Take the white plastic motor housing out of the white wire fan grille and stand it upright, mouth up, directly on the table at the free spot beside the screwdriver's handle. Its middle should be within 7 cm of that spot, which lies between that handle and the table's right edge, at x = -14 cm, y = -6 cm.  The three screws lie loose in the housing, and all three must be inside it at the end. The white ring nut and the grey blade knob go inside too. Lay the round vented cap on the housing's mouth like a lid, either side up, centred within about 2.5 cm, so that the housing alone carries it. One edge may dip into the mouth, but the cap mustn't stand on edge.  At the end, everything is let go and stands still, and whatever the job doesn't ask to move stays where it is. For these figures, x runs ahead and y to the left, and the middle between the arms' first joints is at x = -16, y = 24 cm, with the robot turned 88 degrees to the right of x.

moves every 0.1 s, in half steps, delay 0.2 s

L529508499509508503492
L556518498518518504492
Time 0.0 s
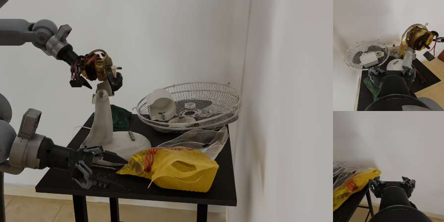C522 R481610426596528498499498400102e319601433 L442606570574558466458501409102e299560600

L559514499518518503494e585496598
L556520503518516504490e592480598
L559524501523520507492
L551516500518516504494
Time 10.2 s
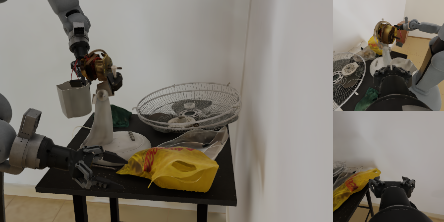C522 R481610426596528498499498400102e319601433 L428608559528562427406502465009e373478631

L469522451497476499492
L453522442494478502492
L463522439495478504492
L472526435497476503492e506560523
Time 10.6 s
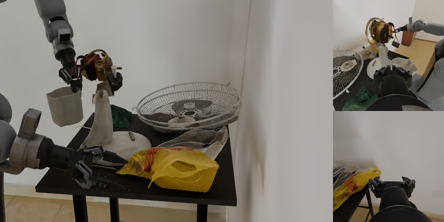C522 R481610426596528498499498400102e319601433 L422611550539560430412502453009e373482633

L472524427496478501492
L483520423496480501492
L491518423497482503492
L493518422496484501492
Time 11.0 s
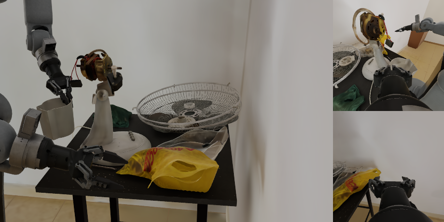C522 R481610426596528498499498400102e319601433 L419617539550560438421502439009e374496637

L494508449496490501492
L500508449497494503492
L512514441500492500492
L516510423497490499492
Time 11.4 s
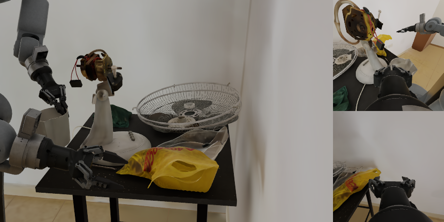C522 R481610426596528498499498400102e319601433 L419621528554561442427501432009e376514640

L509504451497494499492
L516502453
L525508443500496500492
L528506434
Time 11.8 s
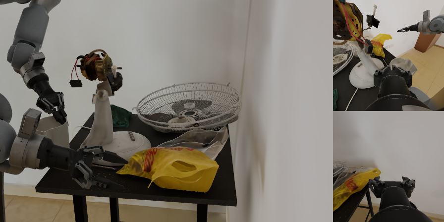C522 R481610426596528498499498400102e319601433 L422624517557561445430501429009e378532639

L519502456
L519502468497498499492e494552483
L519504468e494554481
L516504467
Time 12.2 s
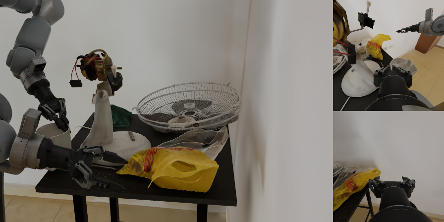C522 R481610426596528498499498400102e319601433 L426624507559560445431501428009e379546635

L513504477
L514500478
L511500482
L509500484
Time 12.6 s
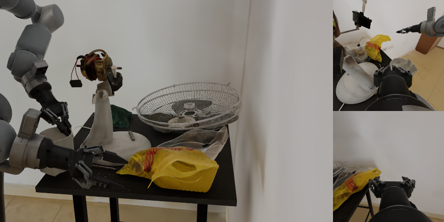C522 R481610426596528498499498400102e319601433 L429626502558560445431501427009e379554632

L508500487
L508500487
L508500487
L507500489
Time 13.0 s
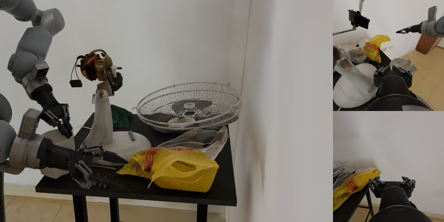C522 R481610426596528498499498400102e319601433 L430626499558560445431501427009e380557630

L504498494
L501498497
hold
hold
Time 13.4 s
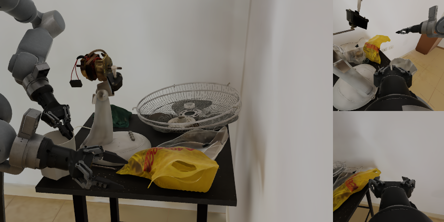C522 R481610426596528498499498400102e319601433 L431626498559560445431501427009e380559629

L501506497501498502492
L502512499499496503492
L502514499499496503492
L501512502
L497512499
L497514499
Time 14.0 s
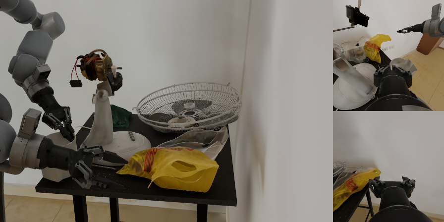C522 R481610426596528498499498400102e319601433 L432628498559560446433500426009e380560629

L496512499
L496506499499500503522
L496502499499500503522
L497502499501500502518
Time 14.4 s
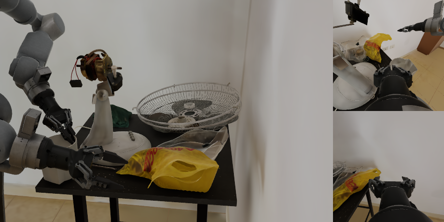C522 R481610426596528498499498400102e319601433 L432630498559560446433499426011e380561628

L497500499500500500506
hold
hold
hold
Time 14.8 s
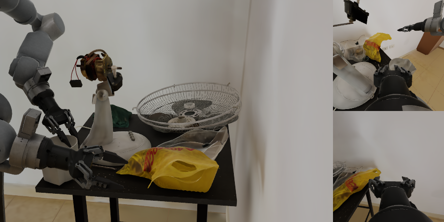C522 R481610426596528498499498400102e319601433 L432630498559560446433499426029e380561628

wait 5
L485474513
L471448527
L459444535497502497500
L453454537493504492500
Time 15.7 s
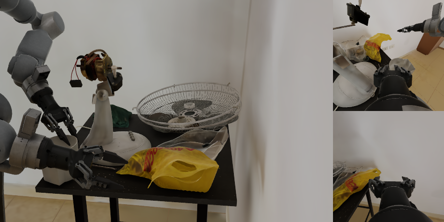C522 R481610426596528498499498400102e319601433 L429625501559561447433499425029e379556631

L450468540496504493500
L452476546497506492495
L456478552497506491495
L454486559497506491500
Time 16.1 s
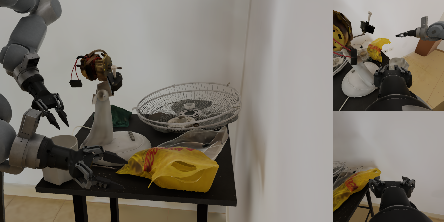C522 R481610426596528498499498400102e319601433 L420616509561554442431501427028e377540637

L467492540498504494500
L478498549501502497500
L487492563501504496500
L485496577505504496500
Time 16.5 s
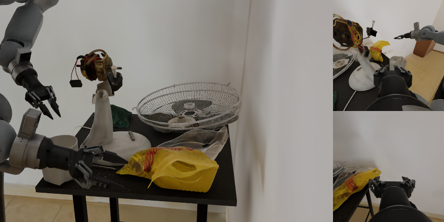C522 R481610426596528498499498400102e319601433 L414613518563549439429502429025e377523640

L491500554
L503502552504502501500
L513502563505504503500
L520506578509504503500
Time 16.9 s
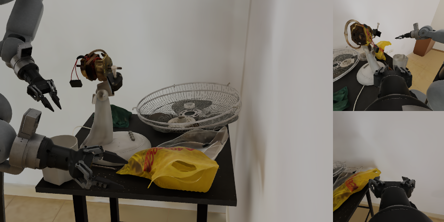C522 R481610426596528498499498400102e319601433 L412612530562549439428504431025e378508639

L520502552508502499500e520444483
L527502548509500501500e520450483
L530508553509500508500
L543508566513502506500
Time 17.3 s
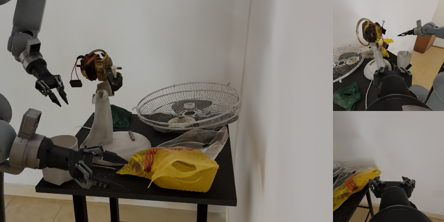C522 R481610426596528498499498400102e319601433 L415613542559554441427505432025e381494636

L534504546509502501500
L537502542507500502500
L544506549507498508500
L558506559511498507500
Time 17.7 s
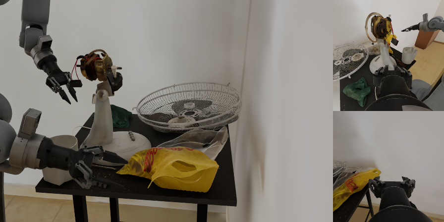C522 R481610426596528498499498400102e319601433 L420615552556561444427505432025e382484632

L541504541509498503500e483478493
L544504538508498504500e478486499
L551506544507494508500
L565504554509494508500
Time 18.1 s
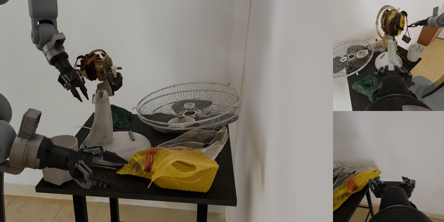C522 R481610426596528498499498400102e319601433 L428617561553567449428504431025e381479630

L546502537508498504500
L550502536507496502500
L556504540506492506500
L568502547507492508500
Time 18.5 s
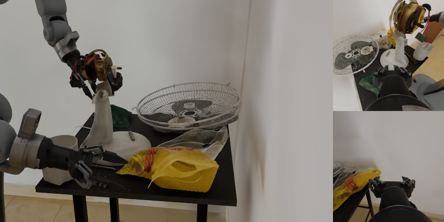C522 R481610426596528498499498400102e319601433 L437619569551573454431504428025e379477629

L551500534506496504500
L555500532506494504500
L559506533505490509500
L575502540506490506500
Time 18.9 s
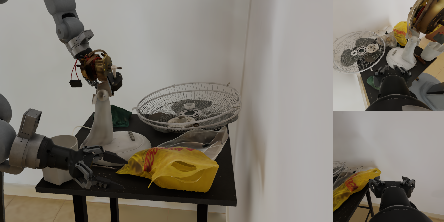C522 R481610426596528498499498400102e319601433 L447620577548578460434503425025e379478630

L552500529503492503500
L552500529504492505500
L559506531505490509500
L576500538504488507500
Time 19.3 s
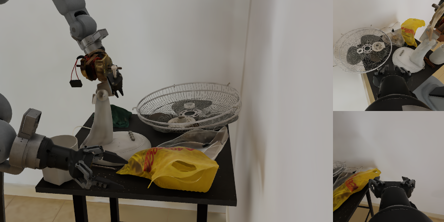C522 R481610426596528498499498400102e319601433 L457622583546582466439501421025e379482632

L554500528504490505500
L556500528504490505500
L562504528503488509500
L577500535504486507500
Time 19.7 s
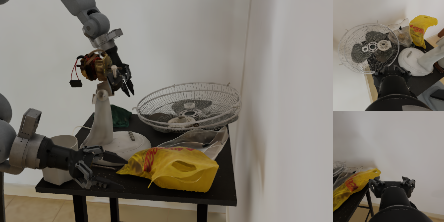C522 R481610426596528498499498400102e319601433 L468623589543586472445500417025e380490635

L558496527503490503500
L555498526502490506500
L563504530503486509500e522566508
L579500535504482507500e557520487
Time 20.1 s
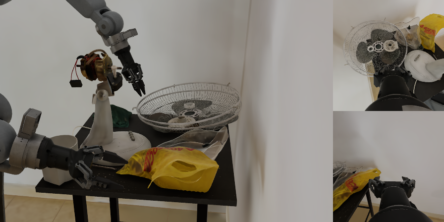C522 R481610426596528498499498400102e319601433 L478624593540588477451500413025e382499637

L560498528503488503500
L558500527504490505500
L561506530505488509500e597442444
L579498535507488508500e606446433
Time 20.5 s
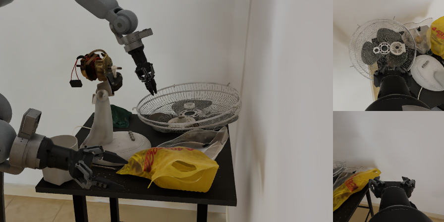C522 R481610426596528498499498400102e319601433 L490625599536592482460498408025e393503634

L556498530506490504500
L553502533506488504500
L559506531503486509500e577488439
L574500532505488509500e587490427
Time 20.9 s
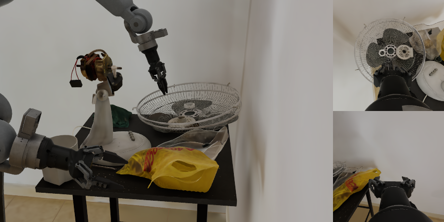C522 R481610426596528498499498400102e319601433 L501626604532594488468499405025e409496623

L560496535508492504500
L544500532506490504500
L540500520502492506500
L545496515503494501500e548504448
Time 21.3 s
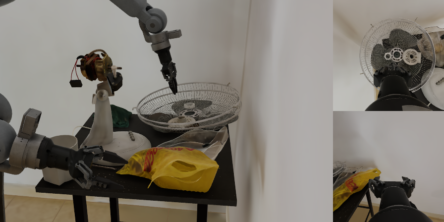C522 R481610426596528498499498400102e319601433 L511627610527596493475500403025e422496613

L539496516503494501500e542500450
L527498516503496503500
L522498516
L518498511503496501500
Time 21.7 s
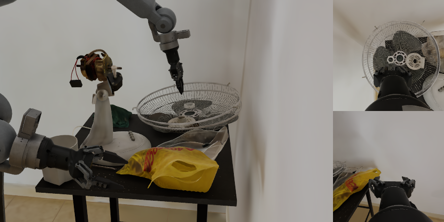C522 R481610426596528498499498400102e319601433 L518627611525597494479500402025e429497605

L518498504e524500465
L519496500e527500460
L516498511503498501500
L512500511
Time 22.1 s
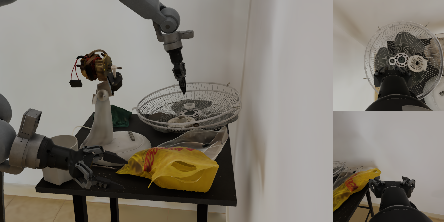C522 R481610426596528498499498400102e319601433 L521627612524597495481500402025e432499601

L509498503
L508496497e506498487
L505496496e506498487
L504498499
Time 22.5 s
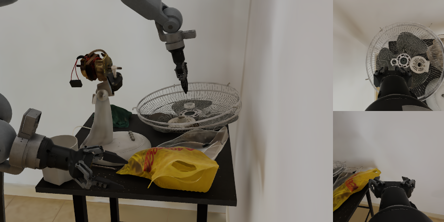C522 R481610426596528498499498400102e319601433 L522628614523597496482500402025e434500598

hold
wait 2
L506520498
L510542499
L510548499
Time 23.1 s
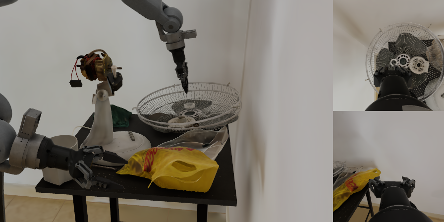C522 R481610426596528498499498400102e319601433 L523628614524597496482501402025e435502597

L514538497
L516530497e516534473
L511532496e516534473
L506520504503500501475
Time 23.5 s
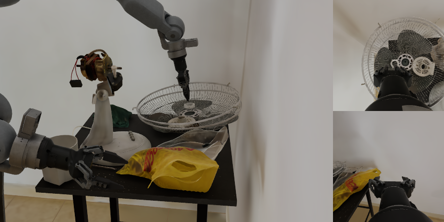C522 R481610426596528498499498400102e319601433 L525637613524597495482499402025e438509594

L502506506502500499475
L503496501502500499485
L501498497500500500493
L500498500500500500493
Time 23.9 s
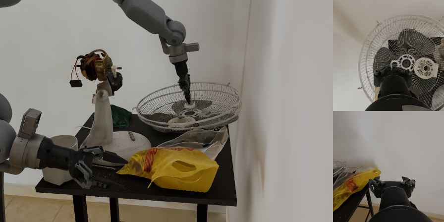C522 R481610426596528498499498400102e319601433 L525640613523597497482501402008e439512592

L502498499500500500493
L494478500
L489454497
L480426485
L471414476
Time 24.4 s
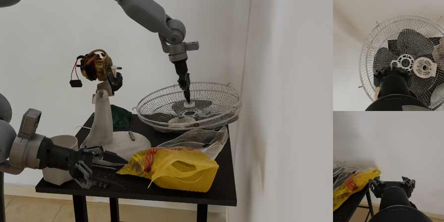C522 R481610426596528498499498400102e319601433 L525635613524597497482501402008e438507592

L478448478
L486488490e498480494
L488510502e504500492
L496504501
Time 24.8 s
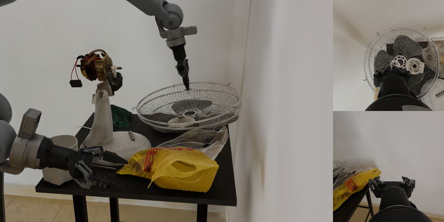C522 R481610426596528498499498400102e319601433 L522624610524597496482501402007e435495593

hold
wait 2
L476468472497508503493
L454436446496516506493
L449414429496520506493
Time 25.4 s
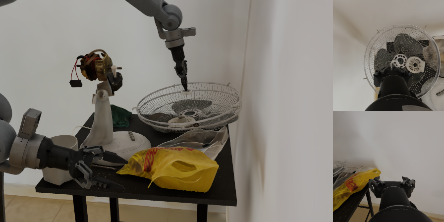C522 R481610426596528498499498400102e319601433 L519623609522598496480500402007e434491592

L444420426494520508493e470408466
L438424428495520510493e471414457
L441422435496520508494
L441420435496520508494
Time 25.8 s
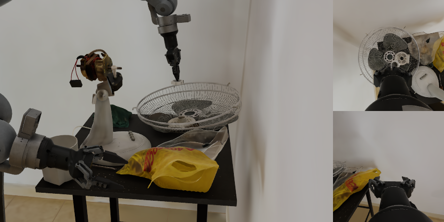C522 R481610426596528498499498400102e319601433 L509606594516598490466496406007e428475588

L440420434496520508494e463426451
L441420431496520508494e463428439
L441420435496520508494
L439424438496520506494
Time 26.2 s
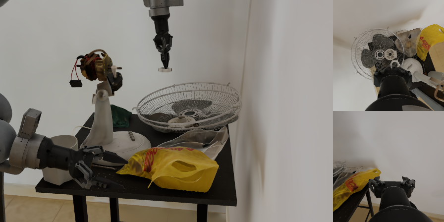C522 R481610426596528498499498400102e319601433 L498590580509598485453491412007e420460580

L438424434496520506494e452444451
L435428431496522506494e448446446
L434430434497522503494
L431434432494522502494
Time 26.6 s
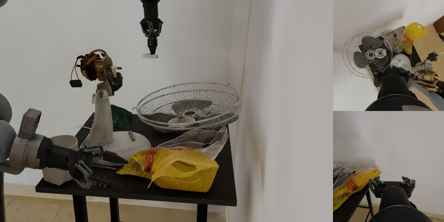C522 R481610426596528498499498400102e319601433 L485574566502598481440486421007e410449572

L429436427492526503494
L435450437494524502494
L445462449496518499494
L448468452496518499494
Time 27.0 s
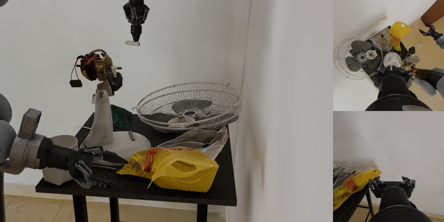C522 R481610426596528498499498400102e319601433 L472562554498597477429482432007e399441567

L464478468496512501494
L464480468496512499494e466490513
L454480463497516497494e456488521
L444474451495520497494
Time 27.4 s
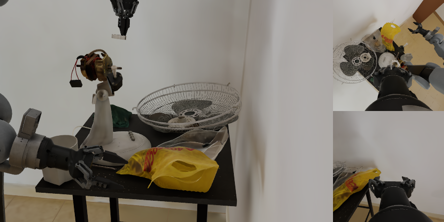C522 R481610426596528498499498400102e319601433 L464557546495597474422480440007e391437567

L460484467496514499494
L460490469495514497494
L449490462494518496494
L440488453494520496494e451494531
